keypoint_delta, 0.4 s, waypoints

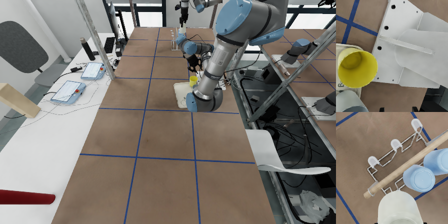R 166 644 1637, 0 100 0, 58 0 82, 63. L 262 719 939, 57 82 -7, 79 -53 30, 42. Camera 914, -1 82 58, 100 1 0

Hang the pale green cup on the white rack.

R500500500513500518487500481 L490526511404569509371518530
